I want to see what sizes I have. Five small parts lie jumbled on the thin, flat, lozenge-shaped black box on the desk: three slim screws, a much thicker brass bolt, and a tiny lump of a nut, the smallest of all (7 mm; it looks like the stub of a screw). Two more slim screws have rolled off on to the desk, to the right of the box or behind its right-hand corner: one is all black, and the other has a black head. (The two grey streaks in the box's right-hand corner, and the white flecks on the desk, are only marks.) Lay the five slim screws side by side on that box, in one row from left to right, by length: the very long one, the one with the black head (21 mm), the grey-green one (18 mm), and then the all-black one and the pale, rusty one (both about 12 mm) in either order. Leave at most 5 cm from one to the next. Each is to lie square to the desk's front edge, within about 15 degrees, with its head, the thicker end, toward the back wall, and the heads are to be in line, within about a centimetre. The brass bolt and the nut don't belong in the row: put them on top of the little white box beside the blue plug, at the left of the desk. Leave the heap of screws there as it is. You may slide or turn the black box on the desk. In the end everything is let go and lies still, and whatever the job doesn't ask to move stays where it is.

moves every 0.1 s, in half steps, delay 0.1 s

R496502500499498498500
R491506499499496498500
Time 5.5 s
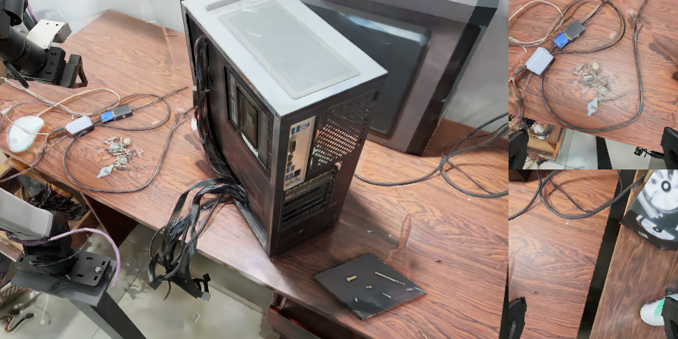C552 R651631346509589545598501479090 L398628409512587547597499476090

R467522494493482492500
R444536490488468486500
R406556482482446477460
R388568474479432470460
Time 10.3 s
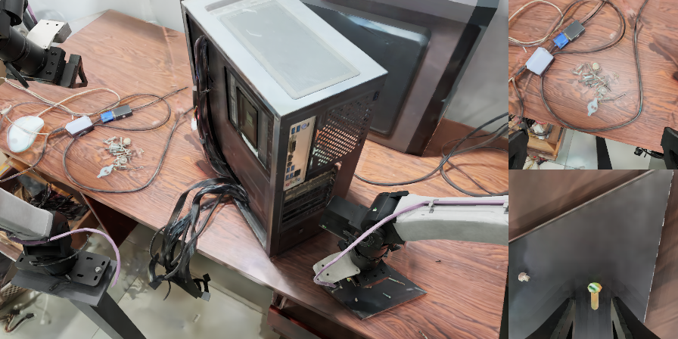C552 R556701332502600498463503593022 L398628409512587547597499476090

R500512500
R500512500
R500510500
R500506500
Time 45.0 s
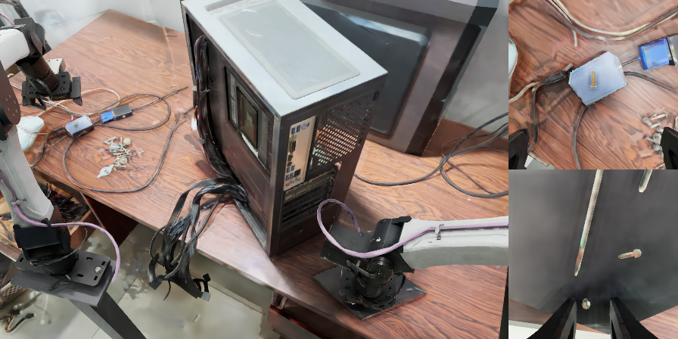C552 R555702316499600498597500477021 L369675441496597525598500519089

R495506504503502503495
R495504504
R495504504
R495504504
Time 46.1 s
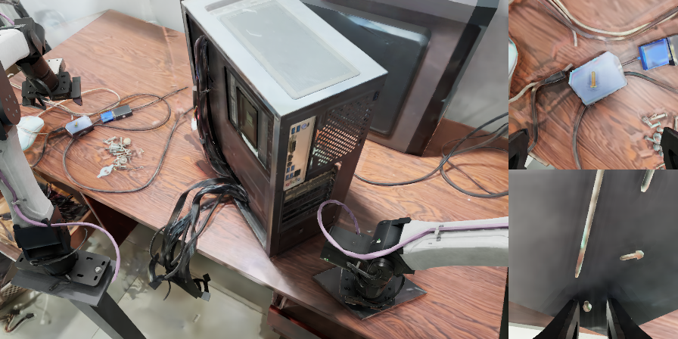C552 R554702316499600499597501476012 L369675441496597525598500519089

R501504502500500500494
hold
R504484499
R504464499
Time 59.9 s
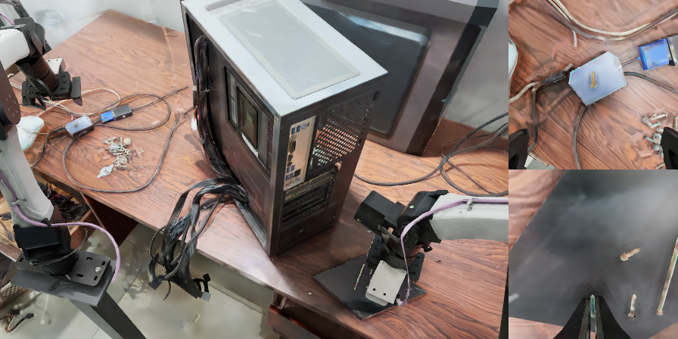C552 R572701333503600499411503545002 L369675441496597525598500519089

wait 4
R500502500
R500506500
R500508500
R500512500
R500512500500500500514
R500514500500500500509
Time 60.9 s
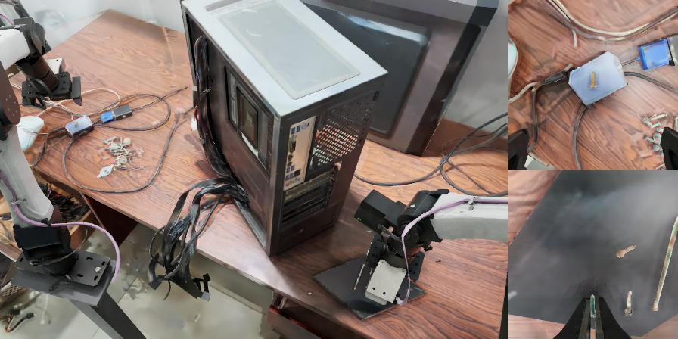C552 R571700334502600499411503545004 L369675441496597525598500519089

R501512497500500500506
R503512497
R503500497
R505488496
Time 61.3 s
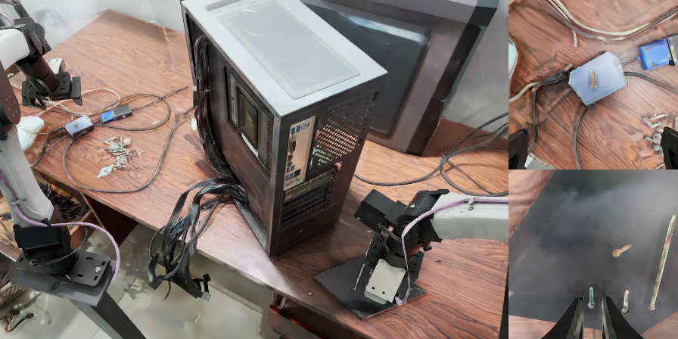C552 R571700334502600500411502545011 L369675441496597525598500519089

R502478495499508498500
R500468494499518498500
R487472490499548498507
R481480484499576498507
R472492474497606499500
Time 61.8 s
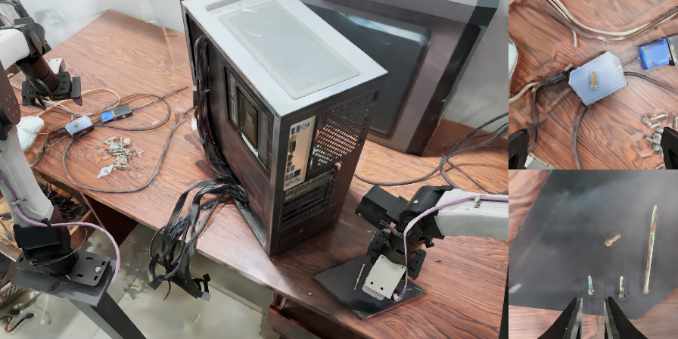C552 R571697334502600500417502555016 L369675441496597525598500519089

R468498468497628499500
R467504470497630499500
R469510476497626499500
R478522483497596499500
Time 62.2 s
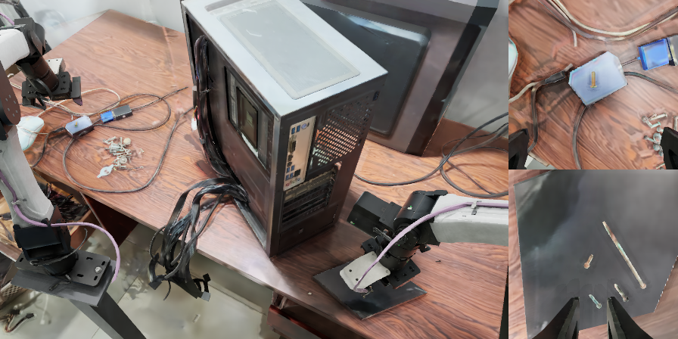C552 R567695330501600499457501590018 L369675441496597525598500519089

R486532486497570497500
R490532491497542499500
R491528493497524499500
R493524494497514499500
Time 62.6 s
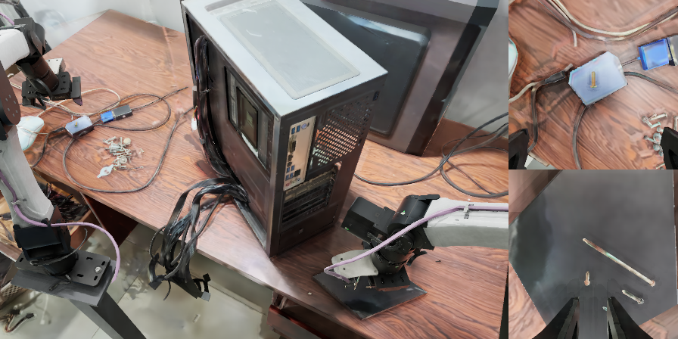C552 R565697328500600499490501600018 L369675441496597525598500519089

R497522493497508497500
R496522491
R497520493
R496520491
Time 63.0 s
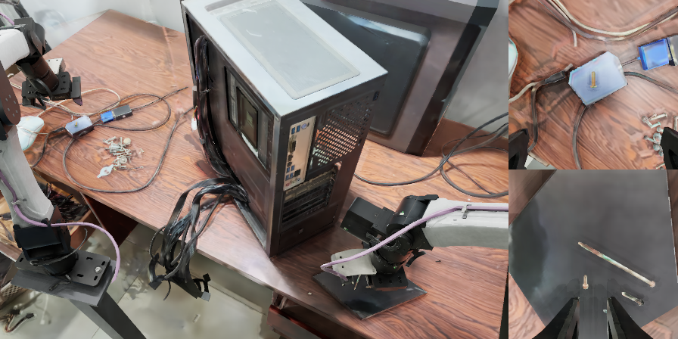C552 R565697328501600499493501600018 L369675441496597525598500519089

R497516493
R498510494
R500504496
hold
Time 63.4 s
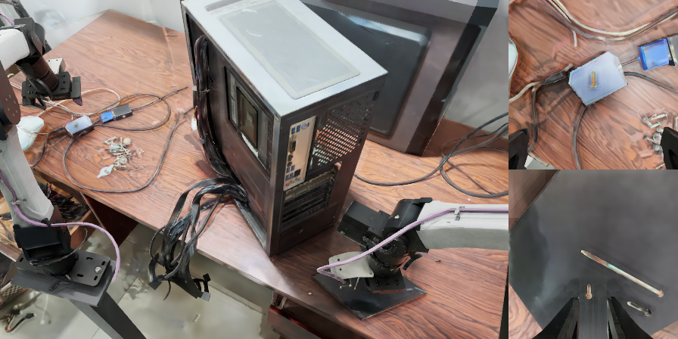C552 R565699327502600498494502600018 L369675441496597525598500519089

hold
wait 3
R499504498
R499506496
R498514494
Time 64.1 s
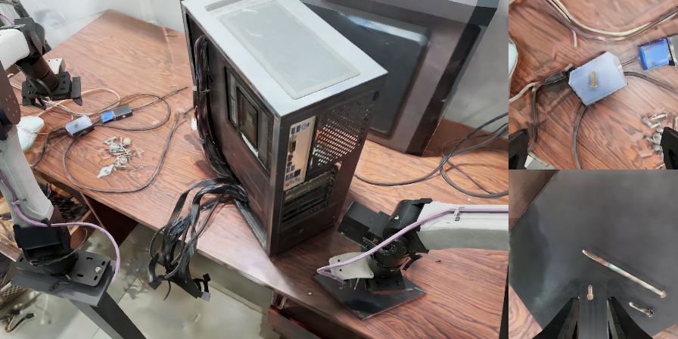C552 R565700327502600498494502600018 L369675441496597525598500519089

R498522494
R497520497
R497512499
R496506501501500502495
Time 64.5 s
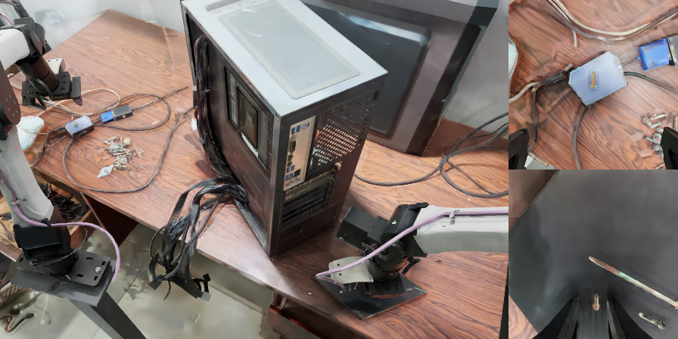C552 R565702326503600497494503600018 L369675441496597525598500519089

R496506501501500502495
R496504501
R496504501
R496504501
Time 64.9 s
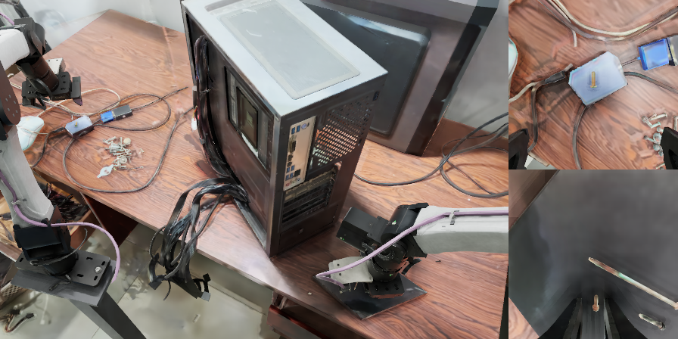C552 R565702326502600497494503600014 L369675441496597525598500519089

R496504501
R498504501
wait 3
R500502500500500500487
R498502501501500502487
R500504500
R500502500
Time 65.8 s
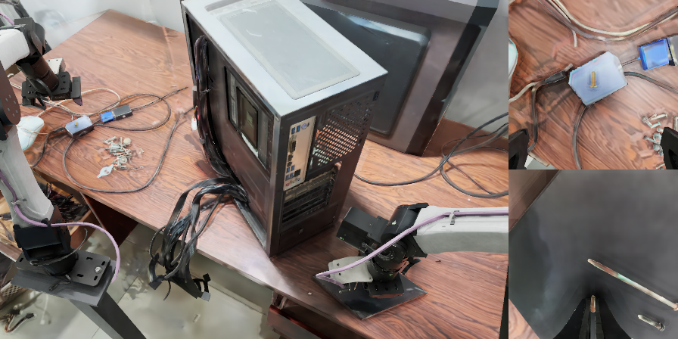C552 R565702326502600498494503600002 L369675441496597525598500519089

R502480499
R502460499
R504438500500492500498
R506416504500484500498
R521418509501452502498
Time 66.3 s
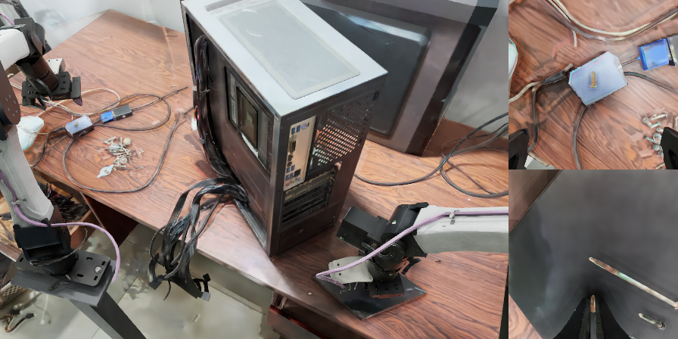C552 R565701326503600497493503600002 L369675441496597525598500519089

R535426516501426504498
R557446518501392502498
R571462521500372500498
R572476514501368497498
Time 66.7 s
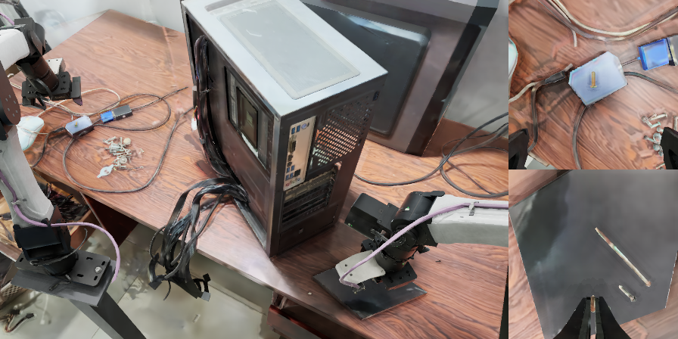C552 R568695329501600498460502592002 L369675441496597525598500519089

R563484511502372499498
R542496507503400501498
R527508509503428503498
R513508510503456503498
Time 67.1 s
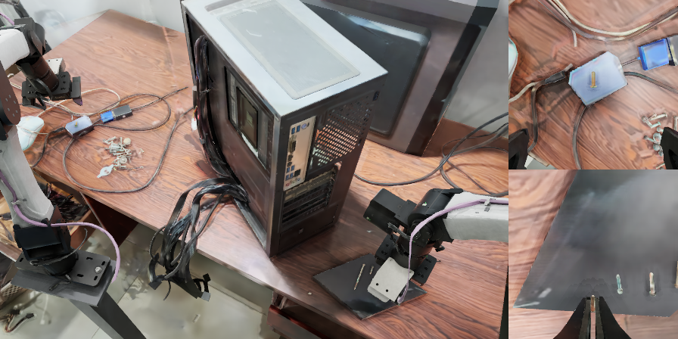C552 R576698331504600497419505558002 L369675441496597525598500519089

R506504510503474503498
R504500509503486503498
R507502506503492501498
R510498503
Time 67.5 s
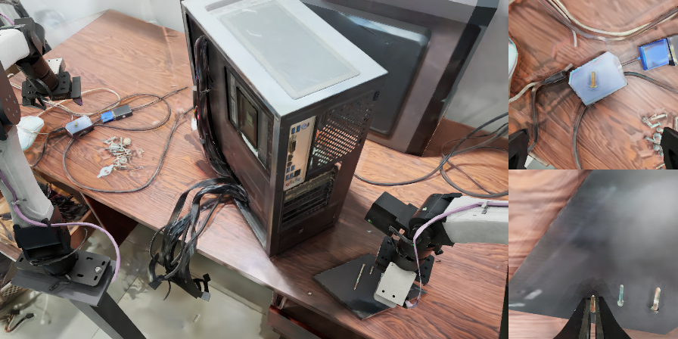C552 R576701332502600499411502546002 L369675441496597525598500519089

R510494503
R510488503
R510486503
R511486500
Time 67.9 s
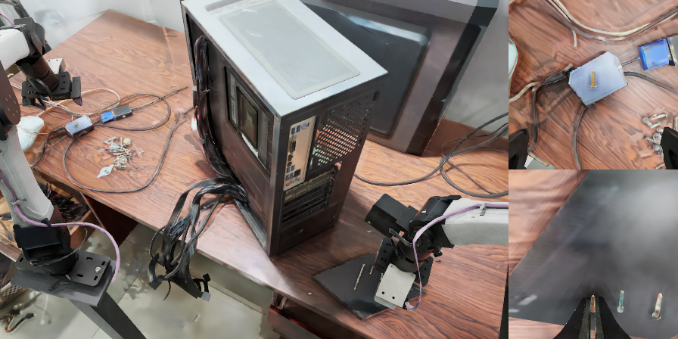C552 R575702332501600500411501545002 L369675441496597525598500519089

R511486500
R511486500
R508488499
R504486500
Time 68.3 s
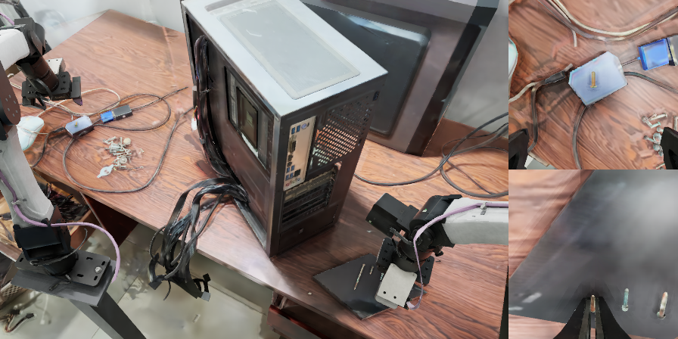C552 R577702332502600499411503545002 L369675441496597525598500519089

R501488502
R498488505
R496492506
R496496506
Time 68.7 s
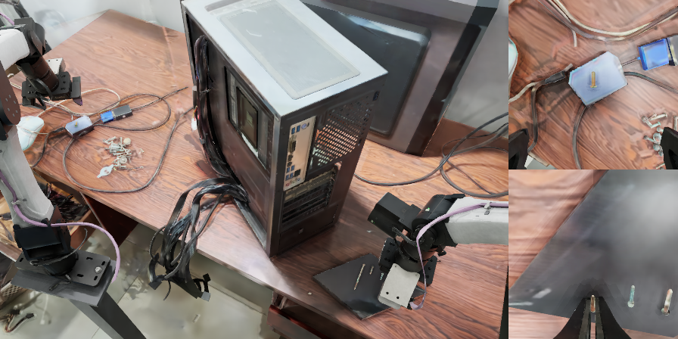C552 R577700332503600499411503545002 L369675441496597525598500519089

R498498505
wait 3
R500504506 L503502497
R502506510 L506504493498502501500
R501510508 L527514476497510499500
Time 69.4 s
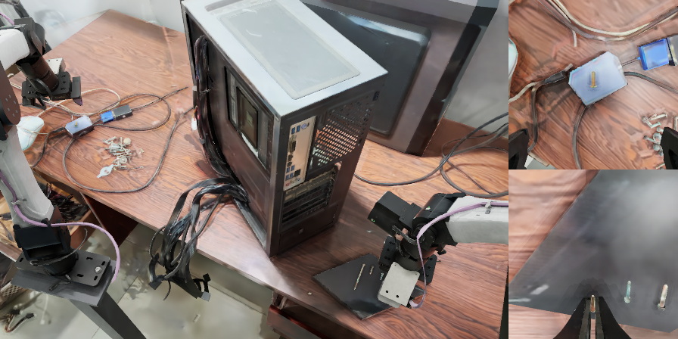C552 R577700332502600499411503545002 L369675441496597525598500519089

R499514507 L547524455496518500500
R497514503 L582538424494532500460
R497516503 L605536413496544501460
R500516500 L621532404500554500460
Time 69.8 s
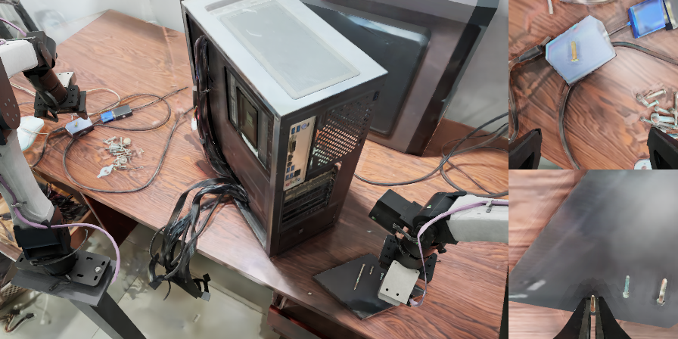C552 R577700333502600500411502545002 L378681432498598519600500510061

R500516500 L625534403504558500475
R502516499497500497514 L628530399506564500484
R502516499497500497510 L631524398508566499500
R501512497497500497506 L633512397511570500500
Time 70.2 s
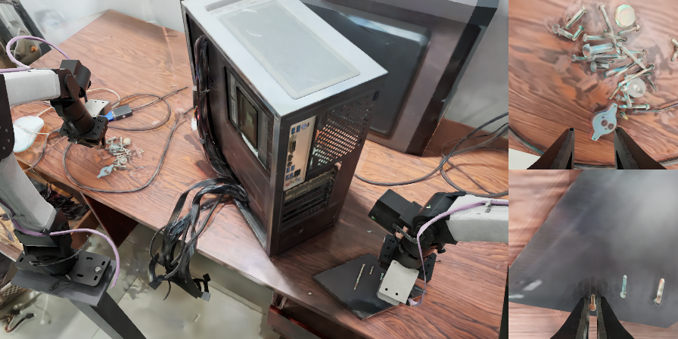C552 R577701334502600500411502545009 L398688413503599517598500479026

R500506500 L632506395512572502500
R500488500 L631502391514576503500
R500476500 L628500390515576505500
R510464503500510500500 L624500390518578508500
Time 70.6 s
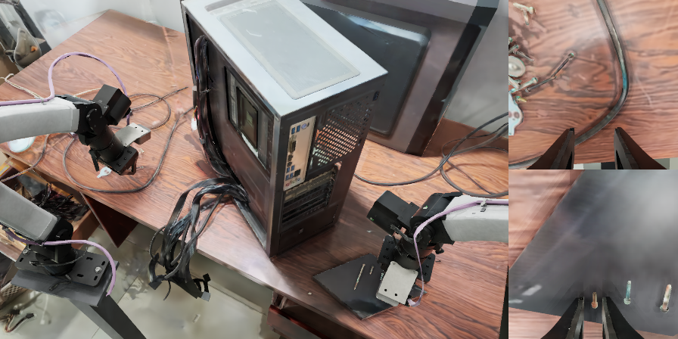C552 R577701334503600499411503545011 L422689394512598519580502439026

R521454504500518500500 L622500391522578511500
R557460514500548500507 L619502394528578515500
R585468524500576500507 L619502398533580517500
R614480532500604500500 L621504404541586522500
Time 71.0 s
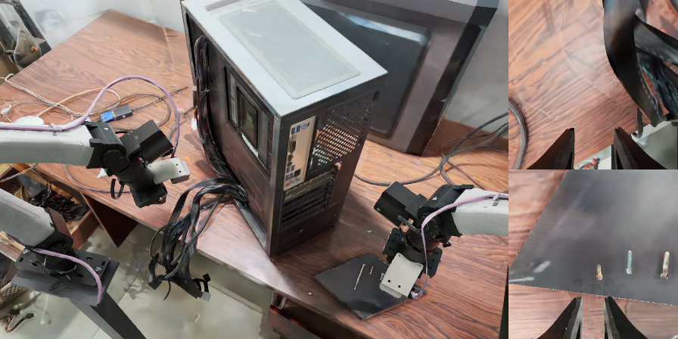C552 R581697337502600500417501556016 L445688374518596521538513409026

R632492527495618498500 L628504412550592527500
R618506520495610498500 L643498421554590526500
R595516516497596499500 L647496426555586523500
R555530504497564499500 L649498431549564519500
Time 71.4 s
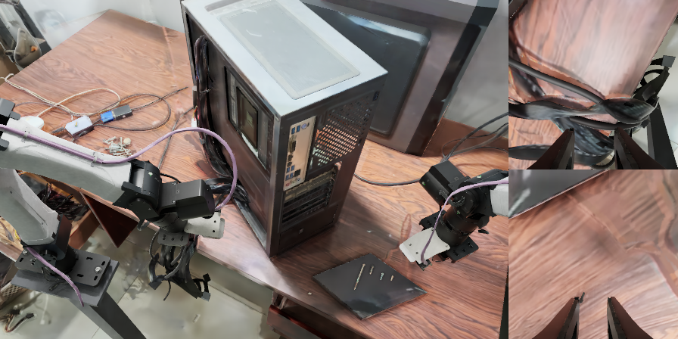C552 R603696343502600498461502592018 L466690354518594530485533407026

R526538500500538500500 L647502432541548516500
R506536500501520502500 L647508437532528509500
R501532497501512502500 L643512436521514504500
R499518498501508502500 L640518440507500497500
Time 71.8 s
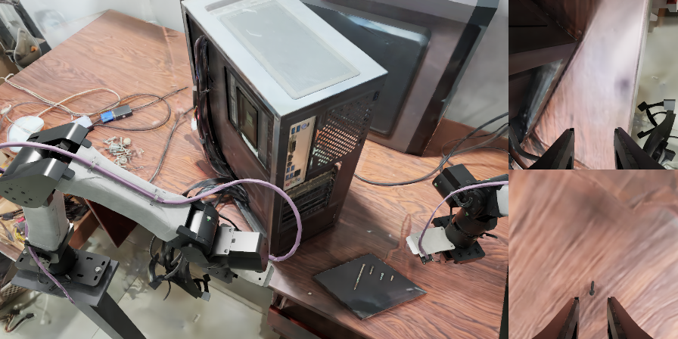C552 R608701343502600497480503598018 L494691339525589539460546421026

R499510498 L640522440496490491500
R500506496 L629516446459472489500
R500506494 L621510447426460489500
R501506491 L587514454412458496500
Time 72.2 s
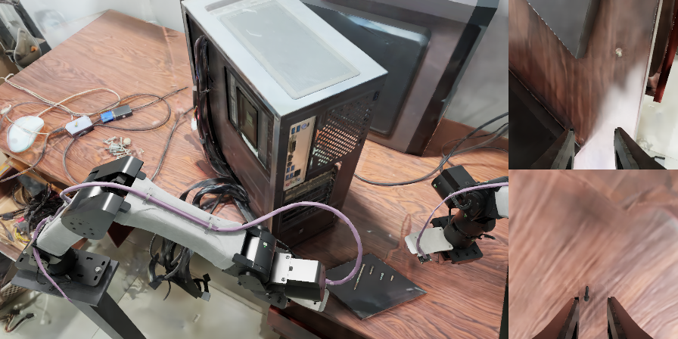C552 R608702344501600499481501598018 L520692328531589532466542416026

R501506491 L559522470413458503500
R501506491 L517552478436470513500
R500504494 L496576474455482516500
R499502496 L486578476474492515500
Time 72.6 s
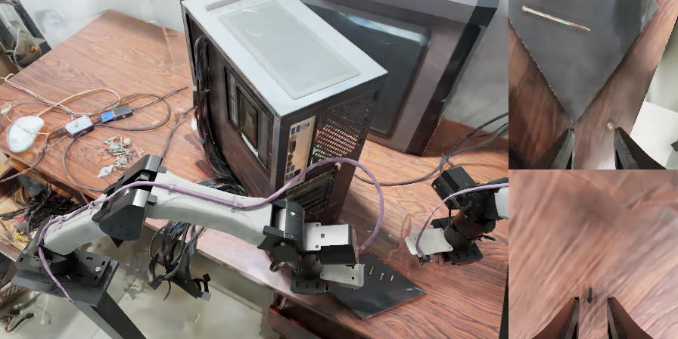C552 R608703343502600498483502598018 L533692326533594504486509401026

L489568478485496510500
L493550488492498507500
L495540493495498504500
L496536495
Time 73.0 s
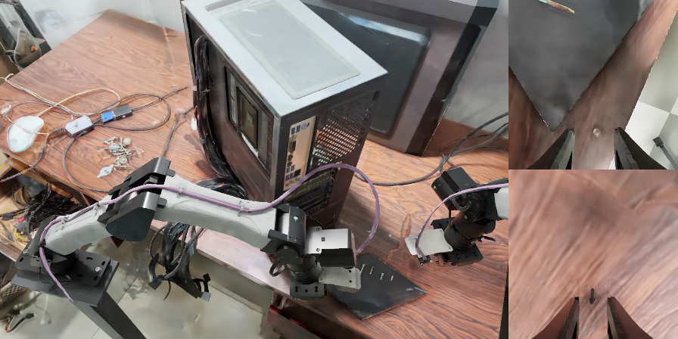C552 R608703343501600498483503599018 L532697324530595497488501401026

L494534496
L494528496
L495528498
L493528499500500506500
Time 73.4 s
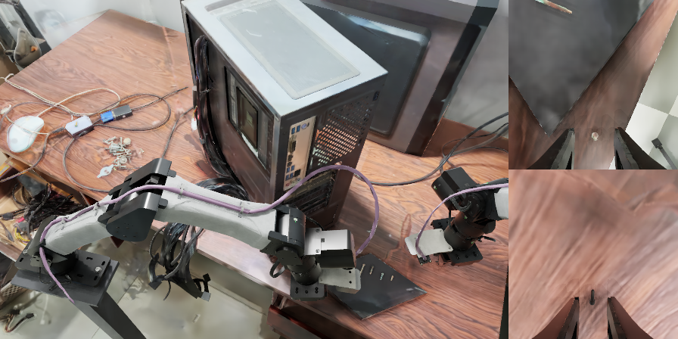C552 R608703343501600497483503599018 L532698324530595497488500401026

L493524499
L495514498
hold
L499496498
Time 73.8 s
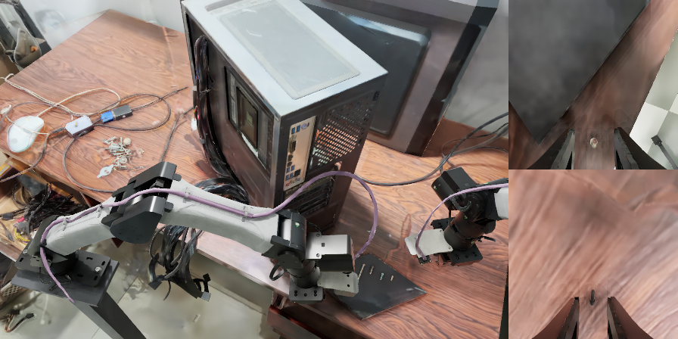C552 R608703343501600497483503599018 L531702324528596497488500401026

L500496500
L498496501
L498496501
L498496501
L499496503
hold
L501496502
L500496500
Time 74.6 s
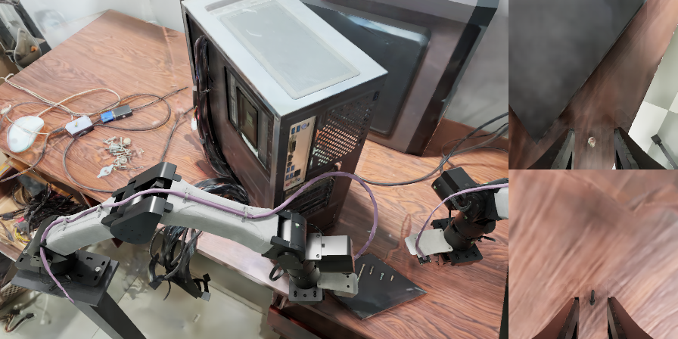C552 R608703343501600497483503599018 L531702324528596497488500401026

L502496499
L503496501
R500502500 L496496501498500501500
L491496504499500503500
R502508499500504500500 L487500505500500504500
R502512499500508500500 L485502506500500506500
R503514501500514500500 L491506504
R503514503502516499500 L494508502
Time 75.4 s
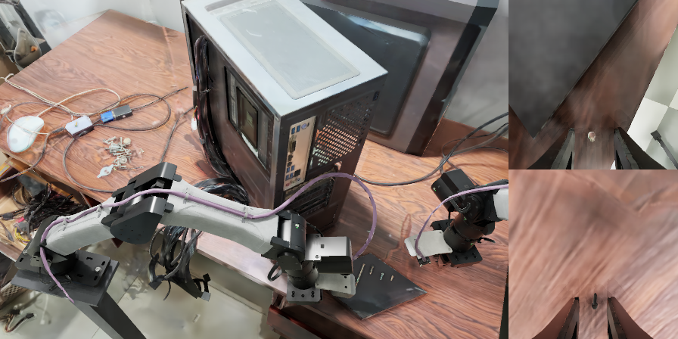C552 R608704342501600497484503599018 L529703324525597497488500401026

R502510506502514499500 L496508501
R502506506502510499500 L497510503
R501504504502506499495 L499508503500500500495
R501504504502504499495 L503504501499500498495
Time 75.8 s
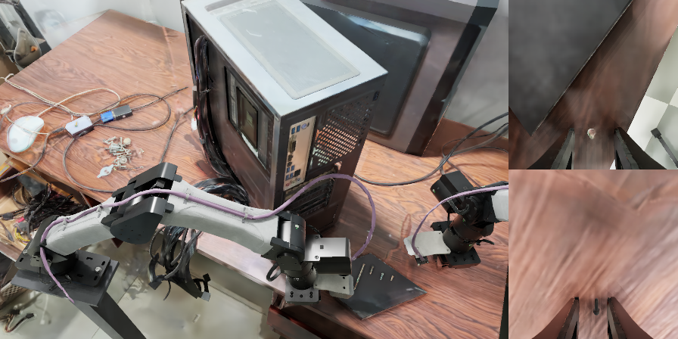C552 R608705342501600497489503599017 L529703324524597497488500401025

R503504503 L503504501
R503504501 L501504502
R503504501 L501504502
R503504501 L500504500
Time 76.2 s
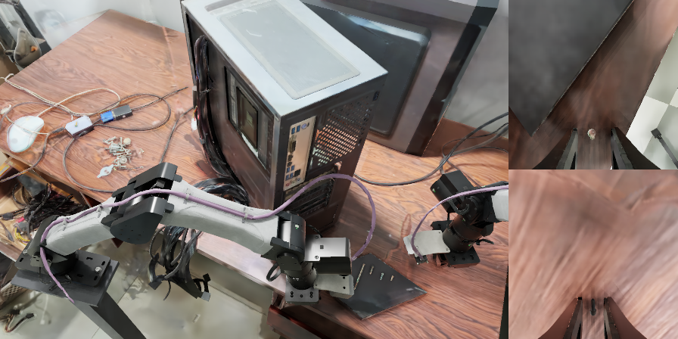C552 R608705342501600497491503600013 L529703324524597497488500401022

R503504501 L502504499499500498478
R503504501 L502504499500500500479
R503504501500500500487 L497504499499500503493
R502504499500500500487 L496502500
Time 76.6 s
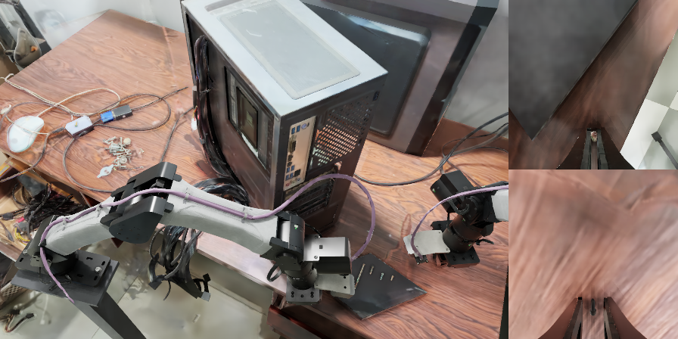C552 R608705343501600498491502600008 L529703324526597497488500401004

R502504495 L496480500
R504502494 L496458500
R503480492 L492428501507504501497
R501458493 L493404505516508496498
